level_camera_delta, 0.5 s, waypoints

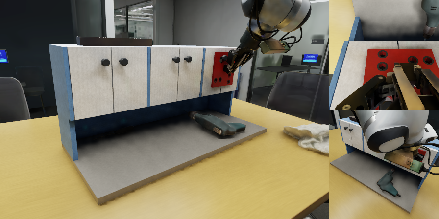R 263 107 850, -32 84 43, -80 0 -60, 21. Camera 360, 1 31 95, 100 -3 0

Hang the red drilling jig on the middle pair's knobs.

R505491494500500500479
